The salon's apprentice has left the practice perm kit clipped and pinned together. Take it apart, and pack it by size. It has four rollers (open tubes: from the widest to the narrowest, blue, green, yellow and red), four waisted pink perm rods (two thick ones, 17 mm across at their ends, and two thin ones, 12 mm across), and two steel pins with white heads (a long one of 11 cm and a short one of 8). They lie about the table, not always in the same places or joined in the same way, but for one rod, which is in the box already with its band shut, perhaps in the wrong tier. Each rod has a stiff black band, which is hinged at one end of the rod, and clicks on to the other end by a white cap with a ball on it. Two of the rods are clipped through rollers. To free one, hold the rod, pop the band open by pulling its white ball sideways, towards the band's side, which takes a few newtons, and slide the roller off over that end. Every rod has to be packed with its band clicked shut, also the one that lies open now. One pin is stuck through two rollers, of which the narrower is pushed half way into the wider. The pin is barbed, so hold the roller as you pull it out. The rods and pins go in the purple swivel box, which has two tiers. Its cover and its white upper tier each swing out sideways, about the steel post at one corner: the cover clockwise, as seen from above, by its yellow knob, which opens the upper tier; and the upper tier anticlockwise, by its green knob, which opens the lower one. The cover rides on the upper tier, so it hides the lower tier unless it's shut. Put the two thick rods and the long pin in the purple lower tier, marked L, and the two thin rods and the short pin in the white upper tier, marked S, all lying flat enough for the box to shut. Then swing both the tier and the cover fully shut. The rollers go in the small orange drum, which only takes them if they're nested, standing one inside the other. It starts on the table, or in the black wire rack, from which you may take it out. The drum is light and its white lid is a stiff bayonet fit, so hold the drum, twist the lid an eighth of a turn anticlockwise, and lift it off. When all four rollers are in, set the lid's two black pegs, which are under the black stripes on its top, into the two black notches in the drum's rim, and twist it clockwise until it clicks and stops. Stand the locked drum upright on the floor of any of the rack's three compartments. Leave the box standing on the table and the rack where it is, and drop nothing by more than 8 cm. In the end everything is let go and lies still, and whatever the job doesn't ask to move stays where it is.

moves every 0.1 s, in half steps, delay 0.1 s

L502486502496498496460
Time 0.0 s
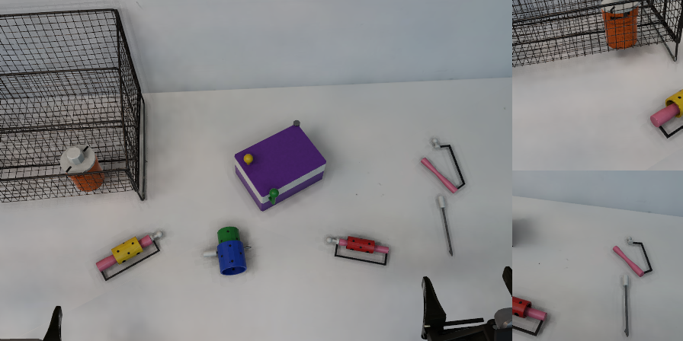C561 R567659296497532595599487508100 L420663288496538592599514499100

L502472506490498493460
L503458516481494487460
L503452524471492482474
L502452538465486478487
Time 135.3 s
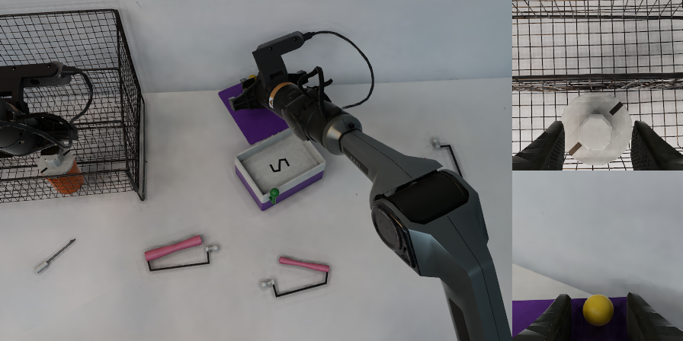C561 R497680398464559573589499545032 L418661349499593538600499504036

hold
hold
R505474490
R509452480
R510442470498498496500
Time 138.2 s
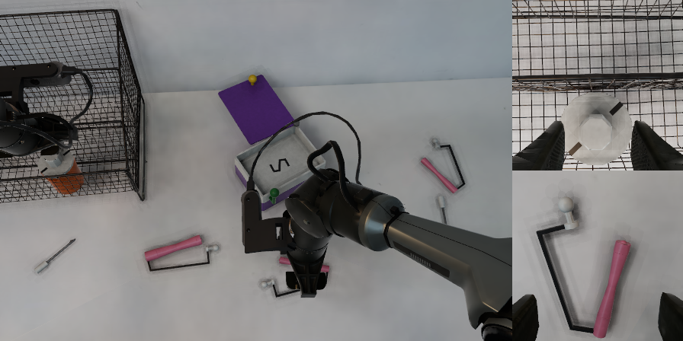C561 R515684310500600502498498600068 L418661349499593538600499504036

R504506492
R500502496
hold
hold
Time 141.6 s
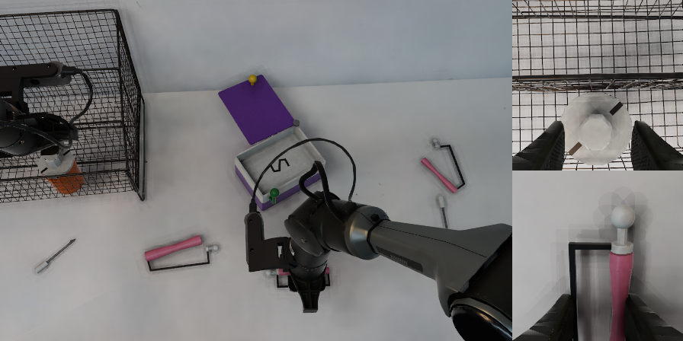C561 R517693307502600500496500600029 L418661349499593538600499504036

R487414519510498509490
R485422523513498511490
R482428529515494513490
R482428535517494515490
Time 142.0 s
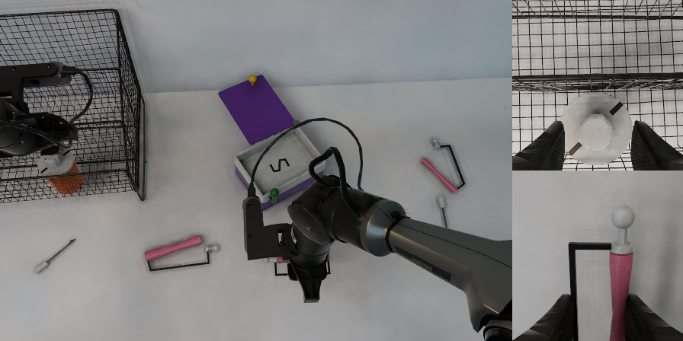C561 R515684310498600505495495600029 L418661349499593538600499504036

R475418563523486517490
R467410588527478517490
R461416626531466514490
R462430650532458510490
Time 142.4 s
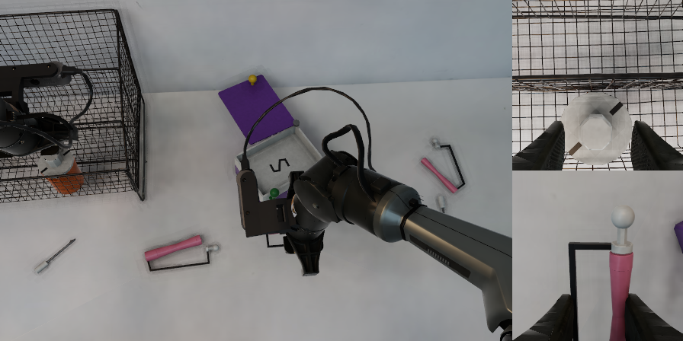C561 R510672323488598518485480597029 L418661349499593538600499504036

R473470659528454501490
R485498659524454493490
R497520638519458491490
R502528618515464491490
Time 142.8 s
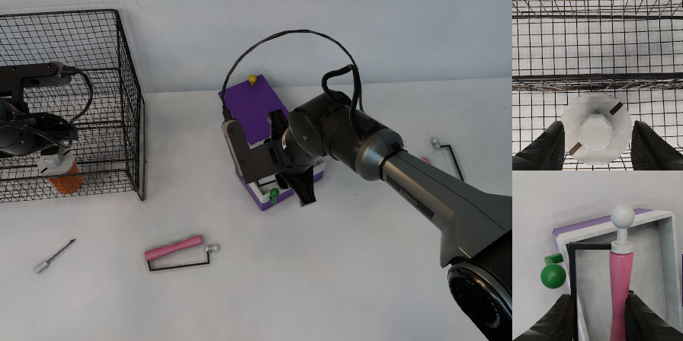C561 R507673349485595528460468586029 L418661349499593538600499504036

R504526582508474492490
R503520558506480494490
R500502530504490498490
R499490514
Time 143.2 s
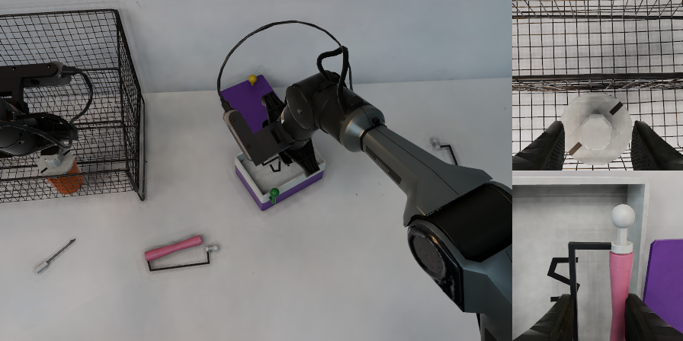C561 R509680360486595529448468579029 L418661349499593538600499504036

R496480508
R496478506
R496478506
R496478506
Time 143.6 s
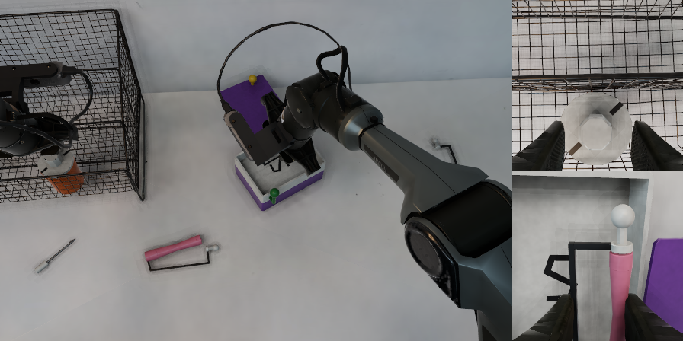C561 R508680361486595529448468579029 L418661349499593538600499504036

R496480504
R498486502
R500490500
R500492500
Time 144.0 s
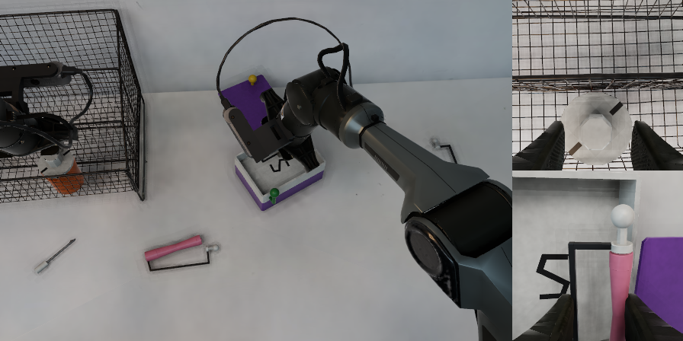C561 R508679361485594529448467579029 L418661349499593538600499504036

R500492500
R500494500
hold
hold
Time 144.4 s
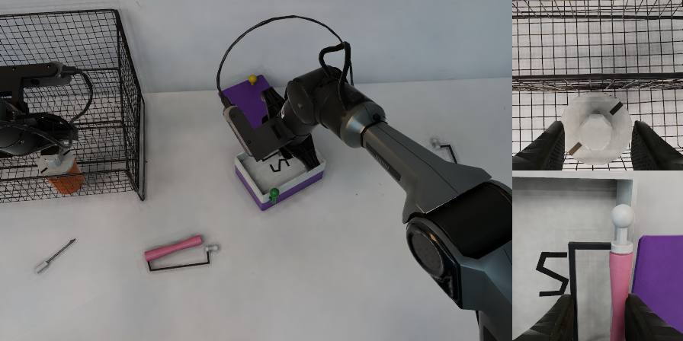C561 R508678361484594529448467579029 L418661349499593538600499504036

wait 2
R500508500494500498490
R500516502490502497490
R500526502490502497490
R502540498490502497490
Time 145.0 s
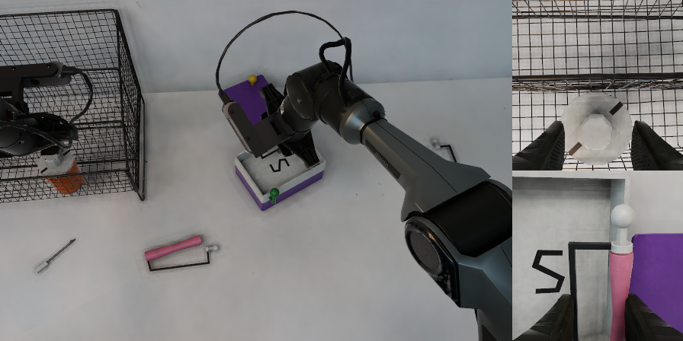C561 R508677362485595528449468580029 L418661349499593538600499504036

R502544498492502498490
R500544498494502498490
R500542500
R498542500
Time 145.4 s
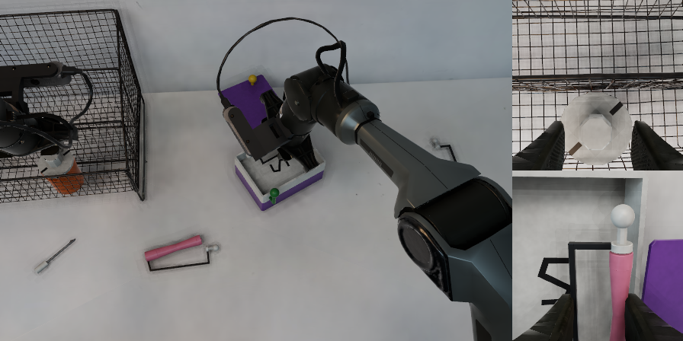C561 R508682361486596525449471581029 L418661349499593538600499504036

R500536500
R500530500
R500524498
R500520498
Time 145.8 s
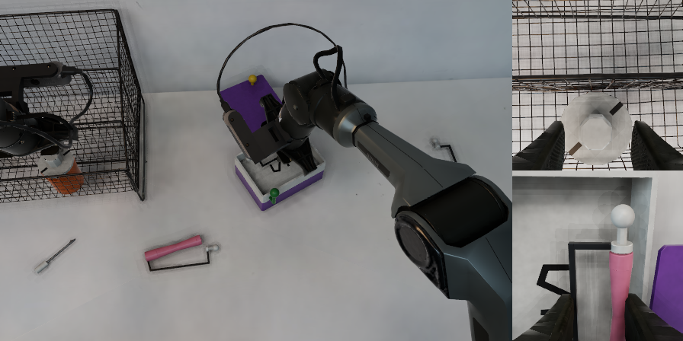C561 R508684362486596525449471581029 L418661349499593538600499504036

R500520498
R500518498
R500516498
R500510498
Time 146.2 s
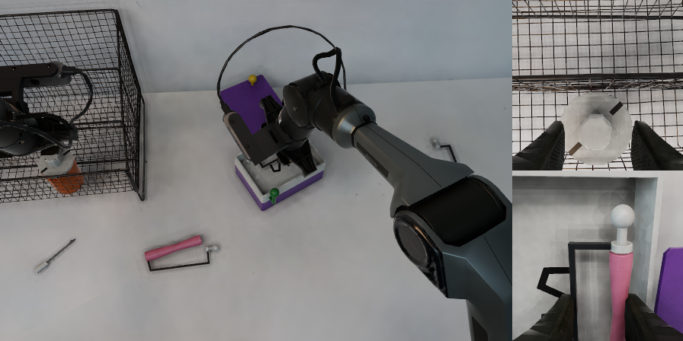C561 R508686362486596525449472581029 L418661349499593538600499504036

R500506500
hold
hold
R500500500500500500514
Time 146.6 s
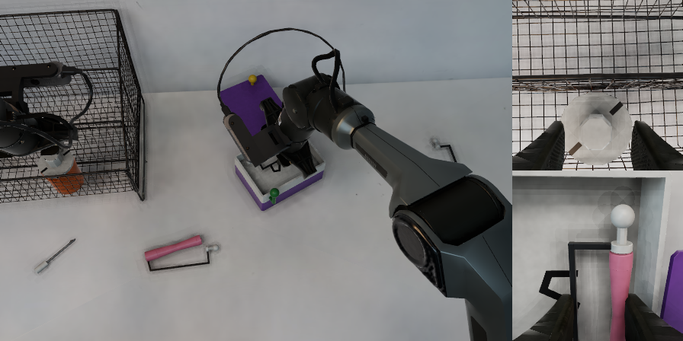C561 R508686362486596524449472581029 L418661349499593538600499504036

R500500500500500500506
hold
R500504496
R500502496
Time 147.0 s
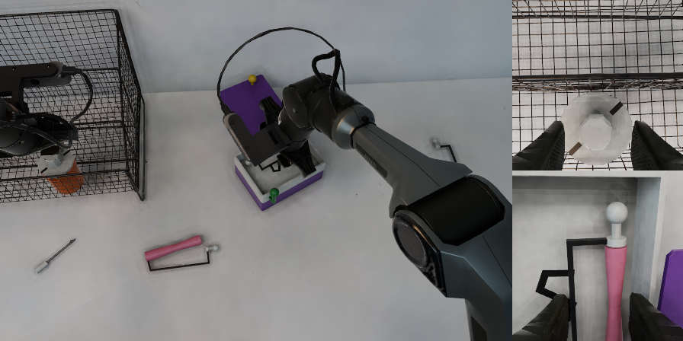C561 R508686362486596525449471581034 L418661349499593538600499504036

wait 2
R502482496
R502462496
R504442498
R502420504502502500500
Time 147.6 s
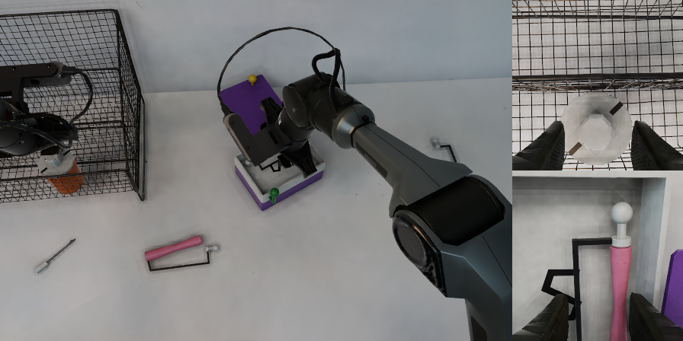C561 R508685361487597523448474582034 L418661349499593538600499504036

R515422511504510504538
R529436516504518506538
R555454523502532508523
R573466528501544512500
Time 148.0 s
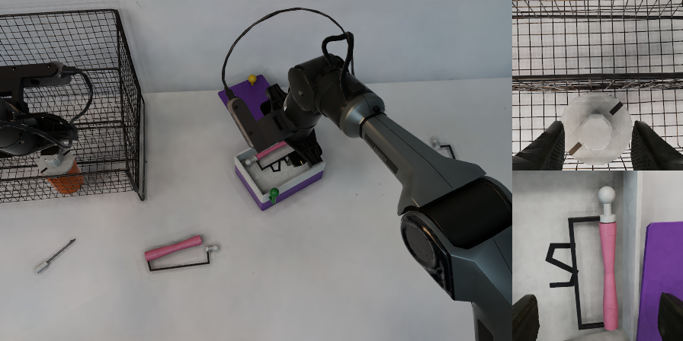C561 R512677362488597523456474586071 L418661349499593538600499504036

R603472530497562516500
R625478531497574518500
R641482530497584520500
R649484526497590522500
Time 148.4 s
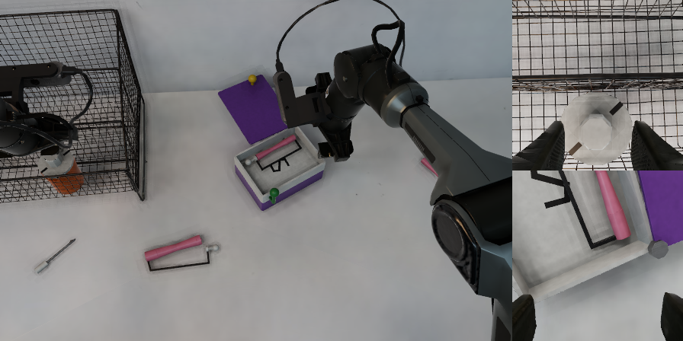C561 R532676366490597522493477597071 L418661349499593538600499504036

R649492514495592522500
R650496506495594522500
R644504496495592520500
R643508490495592520500
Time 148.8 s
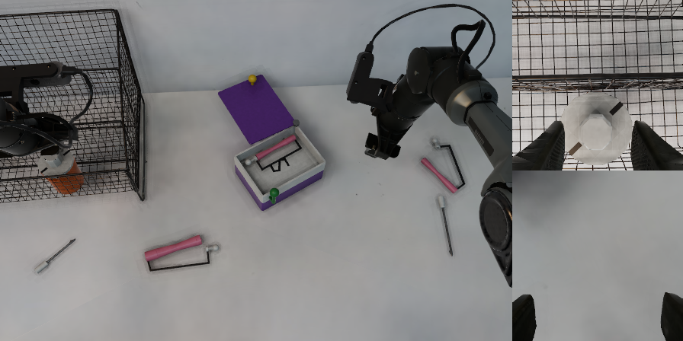C561 R554678366492598521540484590071 L418661349499593538600499504036

R629510483495586518500
R619512478497582516500
R597510479497568514500
R581506480499558510500
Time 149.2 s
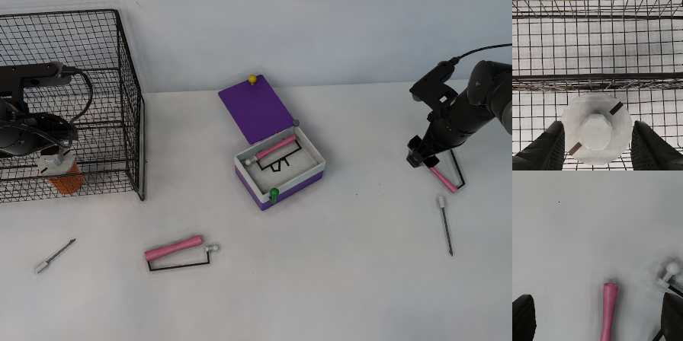C561 R577684360493598516582496557071 L418661349499593538600499504036

R557500487502542508500
R542498492502532506500
R524490501506518502500
R512486507506508500500
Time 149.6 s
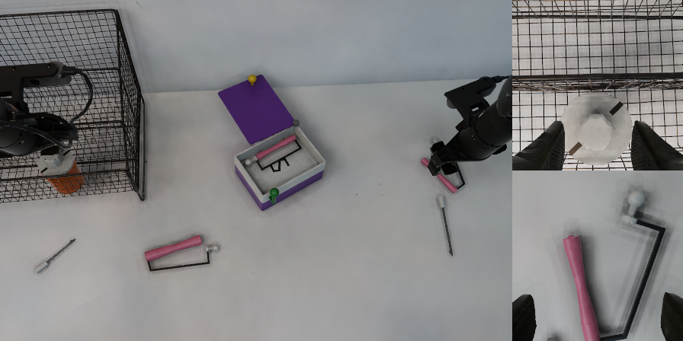C561 R585686357493599515592501540071 L418661349499593538600499504036

R505486510506504498500
R503484510508502498500
R503484510508500498500
R503484510506500498500
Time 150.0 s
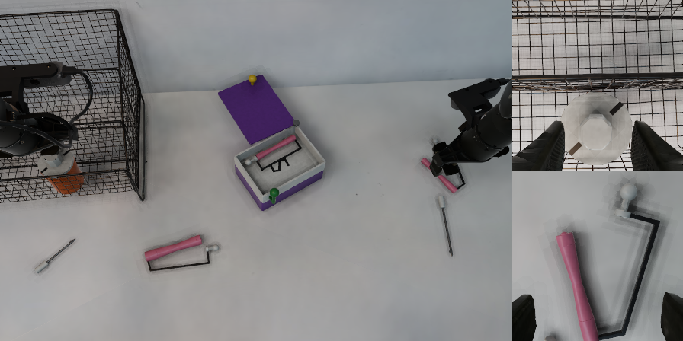C561 R585686357493599515592500538071 L418661349499593538600499504036

R503484510
R504490506
R504490506
R502494504
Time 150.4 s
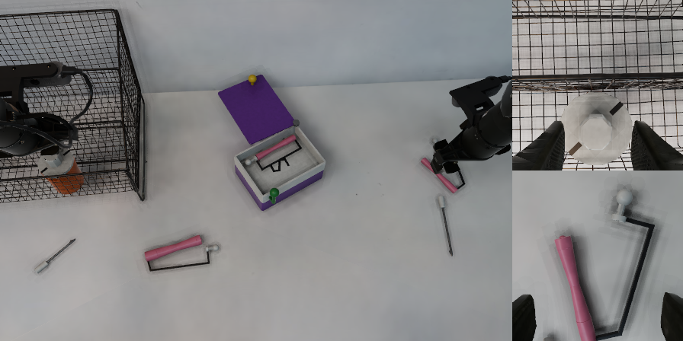C561 R585685358494598517592500538071 L418661349499593538600499504036

R502496504
hold
hold
hold
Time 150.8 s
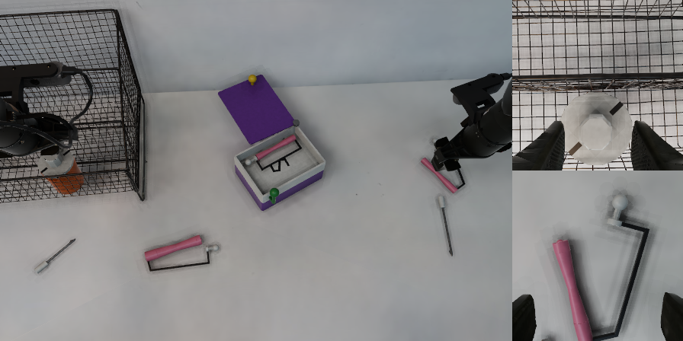C561 R585684359494598518592499538071 L418661349499593538600499504036

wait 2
R500520500
R498540500
R498554502500502500500
R496566500
R494562498
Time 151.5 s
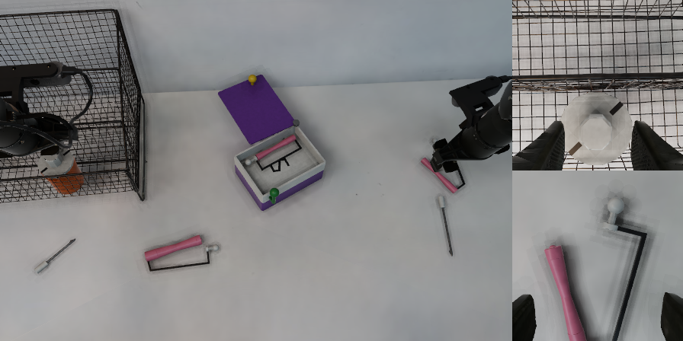C561 R586689359494598519593498537071 L418661349499593538600499504036

R492552500
R492536498
R492524498
R492518496498498502492
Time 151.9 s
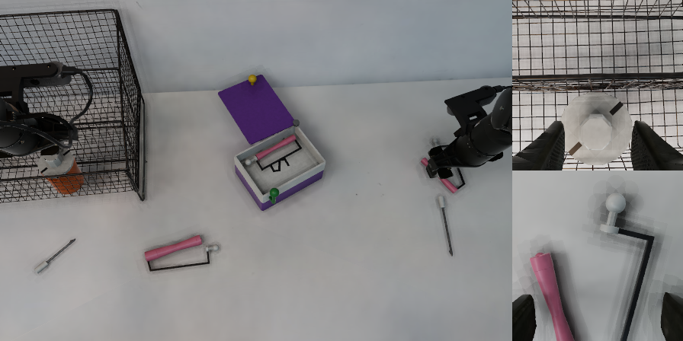C561 R586693360495598519593498536071 L418661349499593538600499504036

R492516494498498502492
R492518494498498500485
R492518494498498500485
R494514494496498500485
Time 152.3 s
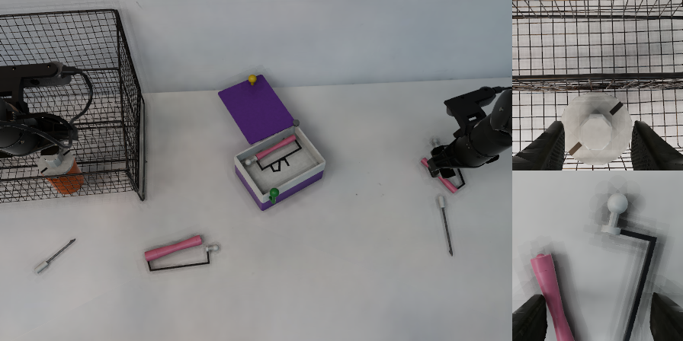C561 R586694360494598519593498536055 L418661349499593538600499504036

R498512494496498500485
R498512494496498500485
R498512494496500500485
R498504496498500500485
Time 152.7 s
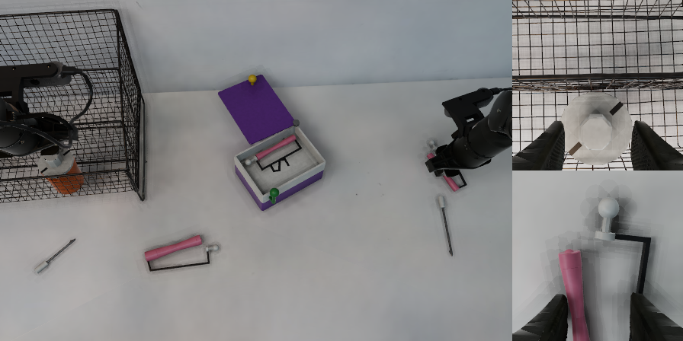C561 R585695360494598519593499536030 L418661349499593538600499504036

R498504494498500502485
R500498498500500500486
R500498498500500500489
R500498498500500500491
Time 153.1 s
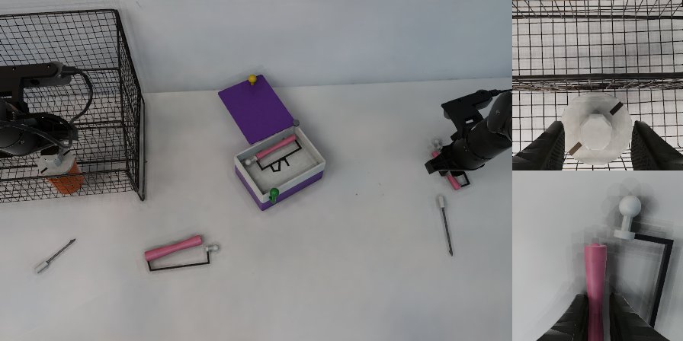C561 R585695360494598518593499536008 L418661349499593538600499504036

R500498498500500500494
R500498500500500500494
R500498500500500500495
R500498500500500500495
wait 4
R500498500500500500531
R500500500500500500531
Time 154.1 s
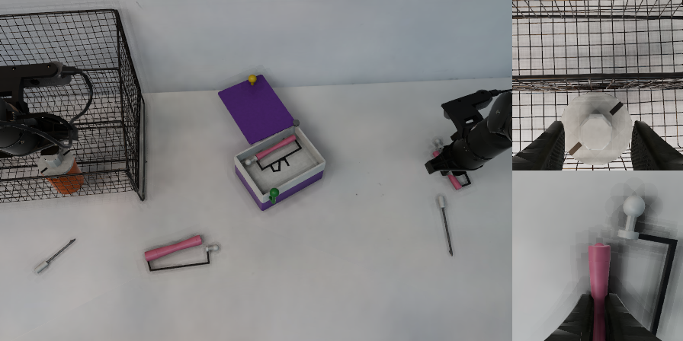C561 R585695360494598518593499536016 L418661349499593538600499504036

R500500500500500500521
hold
hold
hold
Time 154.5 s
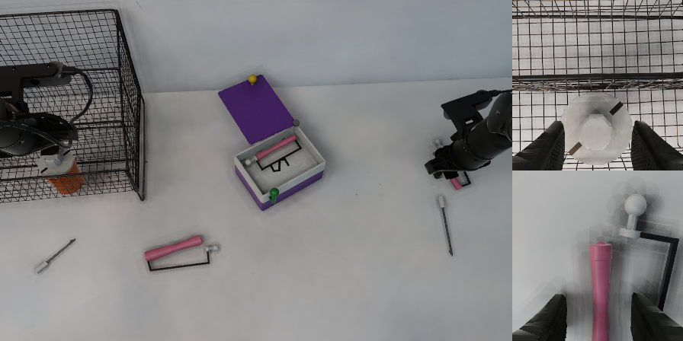C561 R585695359494598518593499536036 L418661349499593538600499504036

hold
R500484500
R500470500
R496464500496500496500
R492458504494500492500
R488462505489500481500
R486468505485502475500
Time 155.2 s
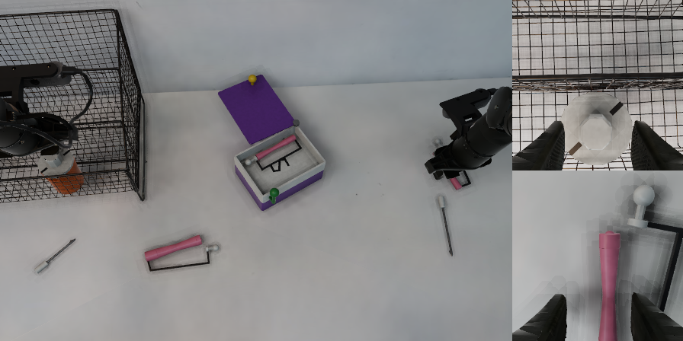C561 R584692358497599512593498537036 L418661349499593538600499504036

R490472505486504471500
R496478504488506471500
R500486504493504480500
R504490506499504488500
